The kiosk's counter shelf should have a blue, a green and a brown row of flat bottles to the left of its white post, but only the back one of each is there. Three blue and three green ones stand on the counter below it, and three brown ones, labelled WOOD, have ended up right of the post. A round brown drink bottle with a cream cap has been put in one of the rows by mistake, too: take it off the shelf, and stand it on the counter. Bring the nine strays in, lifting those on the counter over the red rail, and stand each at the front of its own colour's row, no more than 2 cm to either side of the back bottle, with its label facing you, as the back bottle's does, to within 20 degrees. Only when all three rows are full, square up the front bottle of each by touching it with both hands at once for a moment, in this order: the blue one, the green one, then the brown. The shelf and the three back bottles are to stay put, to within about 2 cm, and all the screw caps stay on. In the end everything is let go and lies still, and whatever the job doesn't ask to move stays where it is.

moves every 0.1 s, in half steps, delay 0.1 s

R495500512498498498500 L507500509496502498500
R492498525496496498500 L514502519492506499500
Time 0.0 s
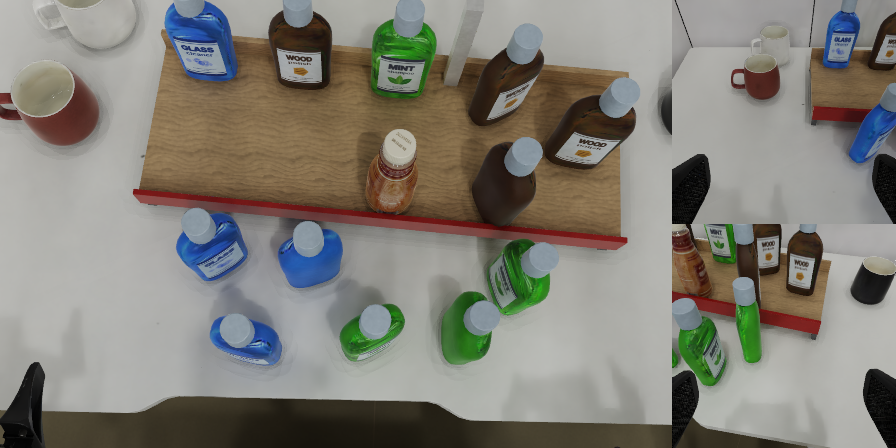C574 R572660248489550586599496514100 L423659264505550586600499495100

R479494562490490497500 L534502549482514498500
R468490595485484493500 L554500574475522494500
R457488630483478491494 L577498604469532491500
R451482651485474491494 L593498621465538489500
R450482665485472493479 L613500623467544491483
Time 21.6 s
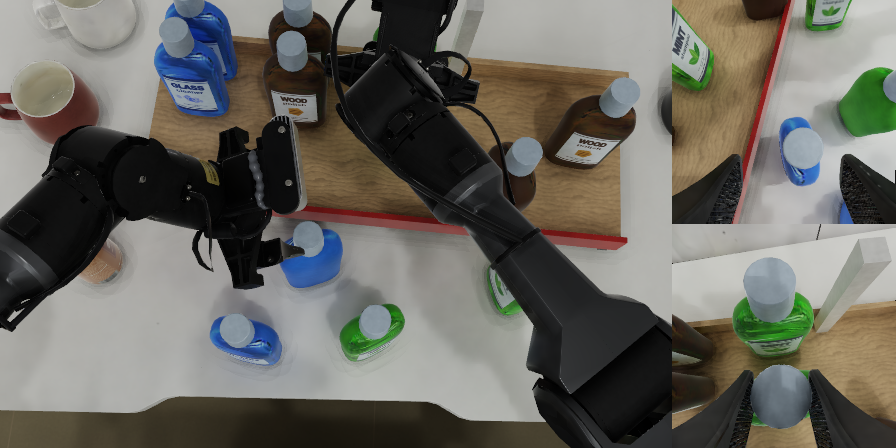C574 R518672342514581557598498478031 L490672300551586507511502401059

R505456512514500501490 L497508494
R505458510514500501490 L496508496
R505458510512500501490 L498504498
R503462508510500501490
R501468506508498503490
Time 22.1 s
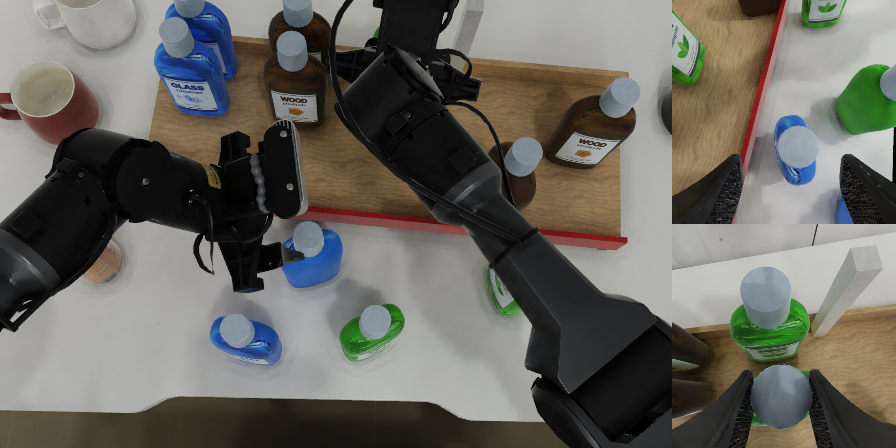C574 R518670343515580559597498478031 L490673299550586506511501401059

R500474504506498503490
R500486502
hold
hold
R500504500
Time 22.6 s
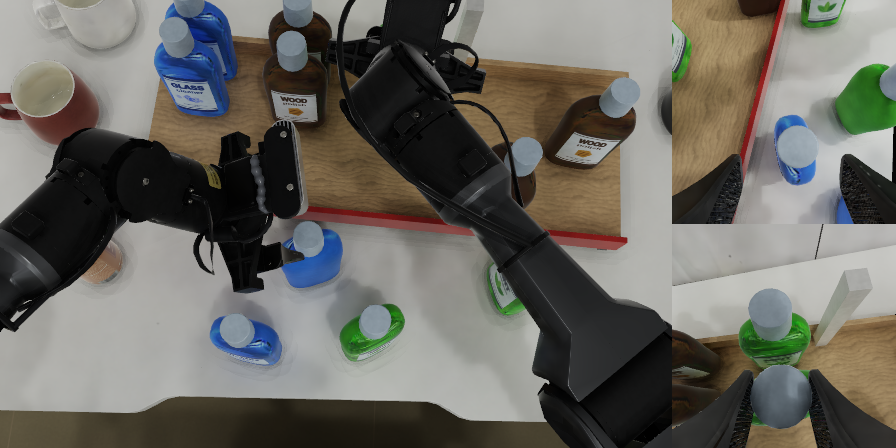C574 R518666344513578561598501478031 L490673299550586506511501401059

R502504500
R502504500
R502504500
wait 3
R501510506502502500490
R501518510
R503526512504502500490
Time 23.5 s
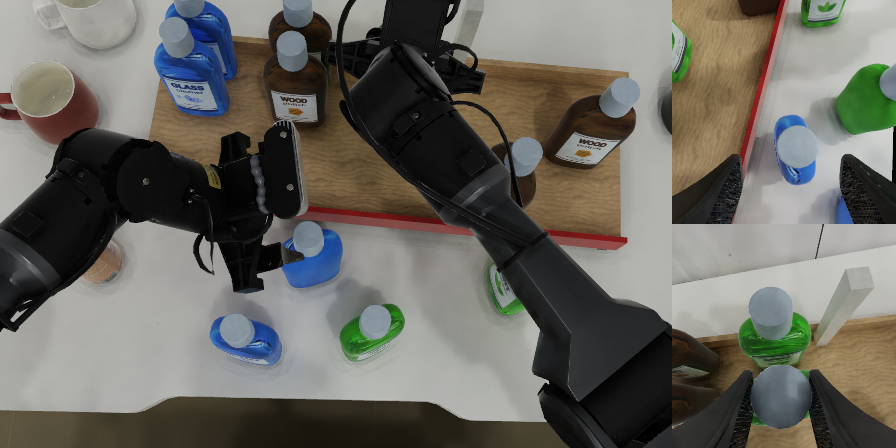C574 R518667344513578561598500479031 L490673299550586506511501401059

R503532512
R503528508
R503520506
R504512506
R504508506
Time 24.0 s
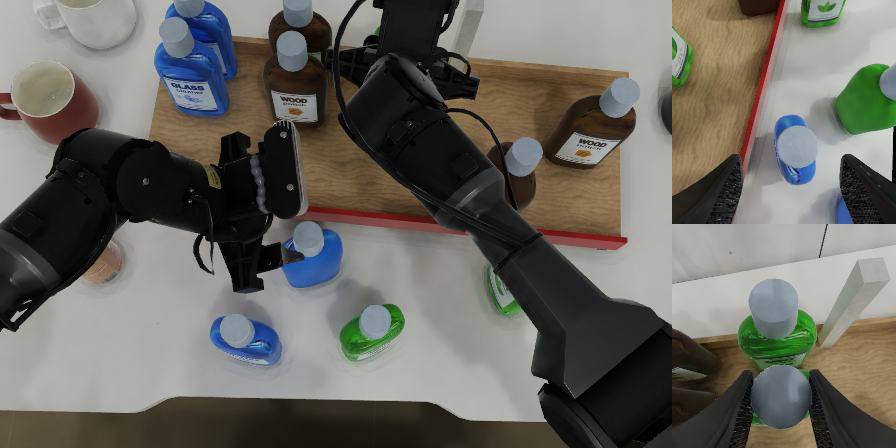C574 R518671345513577563598501479031 L490673299550586506511501401059

R504506506
R504508504
R504510504500504498514
R504514504500502498513
R502512502500502498509
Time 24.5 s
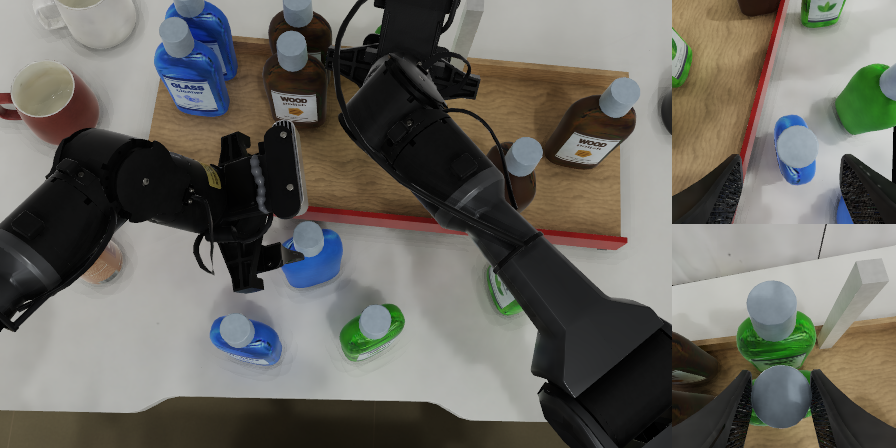C574 R518670345513576564598501478038 L490673299550586506511501401059

R502516498
R501516492494502499500
R501514488494502499500
R500504478494500499500
R499494470492500499500
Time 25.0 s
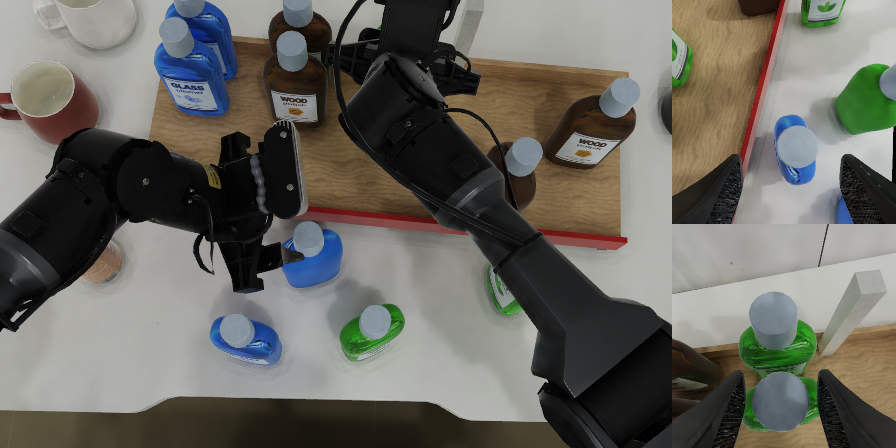C574 R518669346513575565598502478042 L490673299550586506511501401059

R504486457490494497500
R510484447486488495500
R528492433477466494500
R546500428471448494500
R564504424471434494500
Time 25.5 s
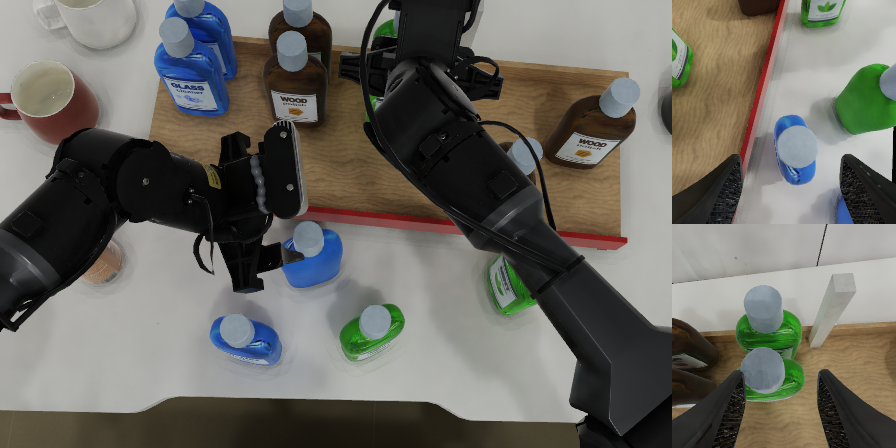C574 R522662337505578562600499493042 L490673299550586506511501401059

R576504425476430496500
R574506423482428498511
R568506424486428497511
R564510424490428501512
R560512425492430503506
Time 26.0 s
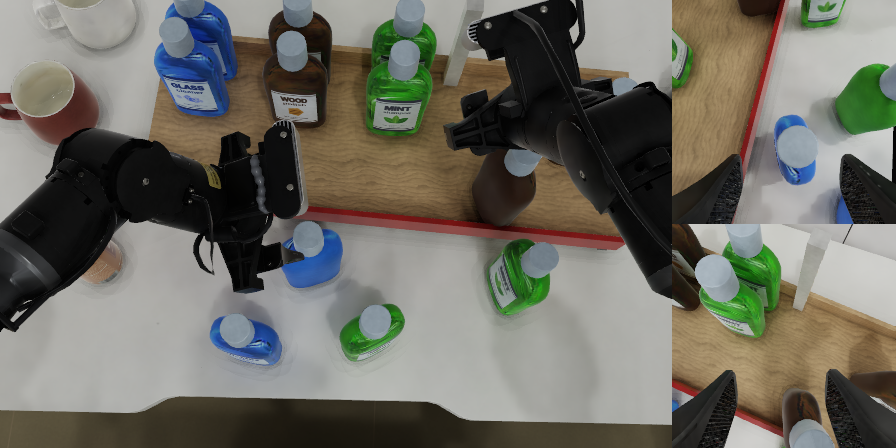C574 R539659325483584552594497535054 L490673299550586506511501401059

R550516429494436504500
R541518434497444506500
R522524450497458506500
R505528465495470508500
R492524479493482509500
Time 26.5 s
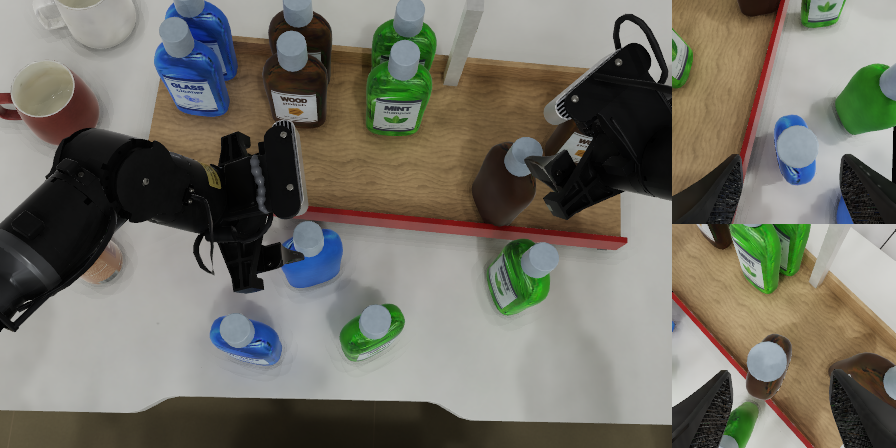C574 R552660315465583543573496568058 L490673299550586506511501401059

R487518485493490507500
R487516487493494507500
R487516487491496507500
R487516487491498507500
R487514487491498507500
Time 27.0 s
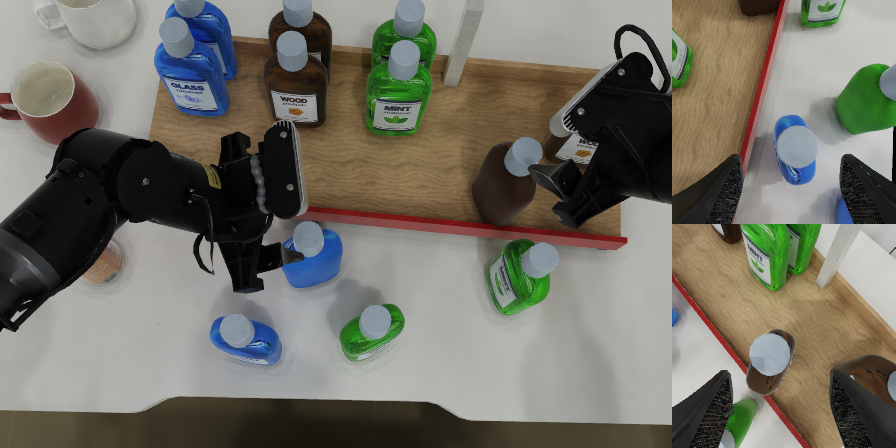C574 R552661314463583542571496570058 L490673299550586506511501401059

R489512489492498505500
R491510493494498504500
R496506496
R498506500
R500504502
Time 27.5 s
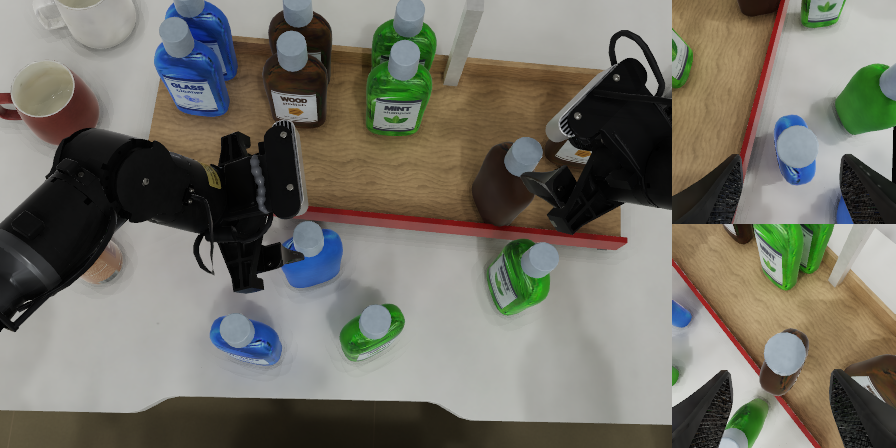C574 R550661312460583539570501571058 L490673299550586506511501401059

R502504502
hold
hold
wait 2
L508516499
L518532496
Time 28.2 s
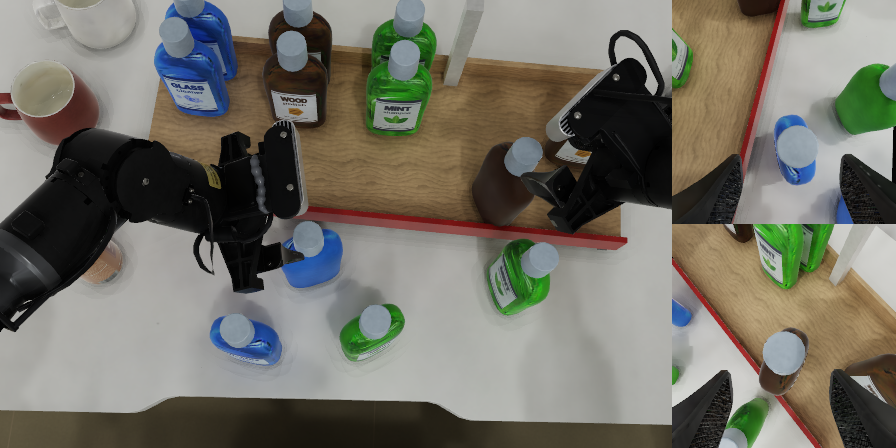C574 R550662312460583539570501571058 L490673299550586506511500401059

L526548498498500500500
L536554501
L535544505502500498492
L529534506504500498492
L519518506504500498490
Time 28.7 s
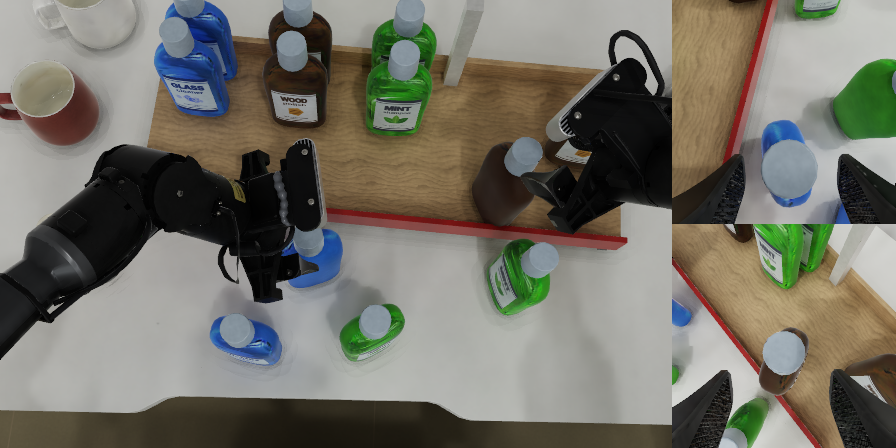C574 R550662312460583539570501571058 L494683298549587503510497401052

L512508505504500498494
L508500503504500500493
L508498503504500500495
L508496503504500498472
L507492507506500497474
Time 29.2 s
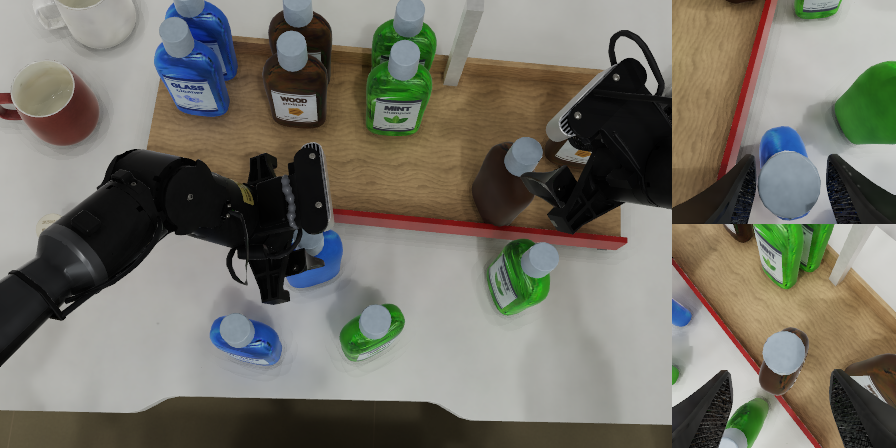C574 R550662312460583539570501571058 L495684298550587503510498401032

L504492506504500498485
L506492505504500498486
L506488505504498500486
L504484506
L507478507504482498490
L507470509504468498490
L507468511504446498490
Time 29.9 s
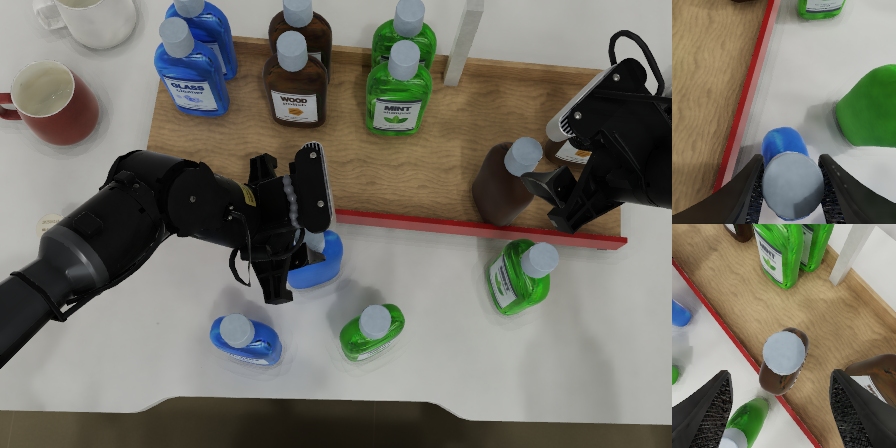C574 R550662312460583539570501571058 L495684298549587505517497401032

L505466514506430496490
L504466520508422495490
L502466524509420493490
L502468524511422493490
L500470522511424491490
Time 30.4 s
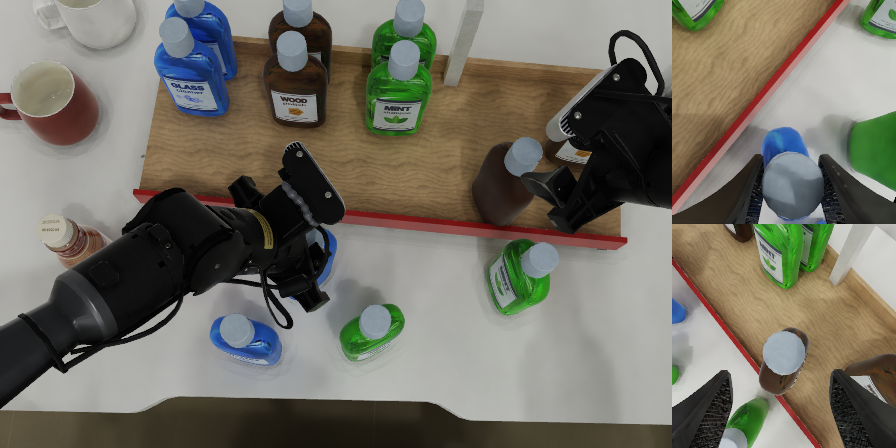C574 R550662312460583539570501571058 L494684298536590526562498422032

L502472520511430491490
L500476518511436491490
L501482516509456493490
L503488514509472493490
L507486513508488495490
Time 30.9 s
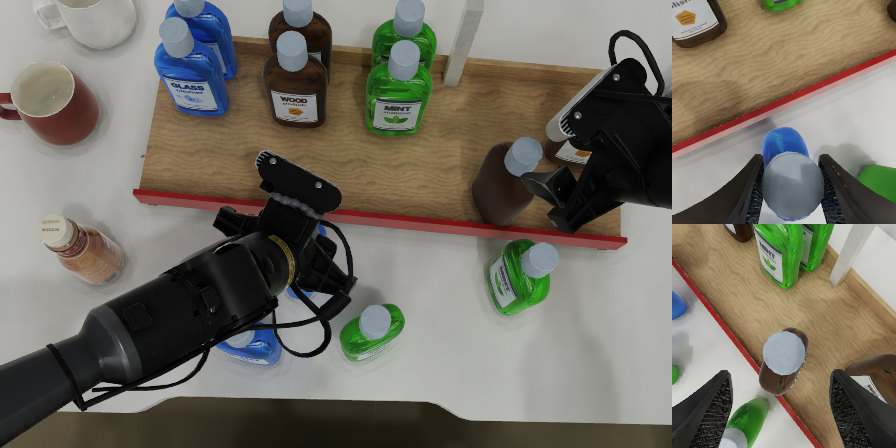C574 R550662312460583539570501571058 L493684299523588541588499452032

L509484511508496495490
L509482509508500495490
L509482509508500497490
L509484509508502497490
L509484507508502497490
